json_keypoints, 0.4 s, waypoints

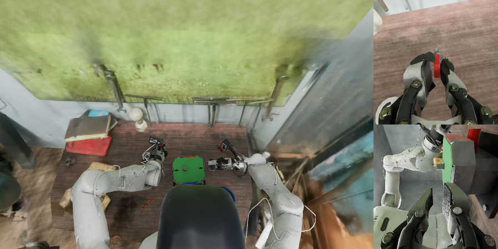R 454 -117 120, 1 100 -3, 0 -3 -100, 14. L 580 141 50, 87 -15 -47, -17 -98 -1, 8. Camera 78 20 1211, 49 -1 -87, 1 -100 2
{"right": {"points": [453.0, -237.1, 123.9, 453.8, -116.6, 137.1, 453.8, -117.8, 102.8]}, "left": {"points": [475.3, 159.3, 106.6, 577.2, 127.4, 50.1, 582.1, 155.1, 50.3]}}

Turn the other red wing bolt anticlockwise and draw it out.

{"right": {"points": [452.8, -237.3, 123.9, 453.6, -116.8, 136.6, 453.6, -117.9, 103.1]}, "left": {"points": [475.1, 157.2, 90.8, 578.2, 129.7, 34.9, 581.5, 149.4, 34.8]}}
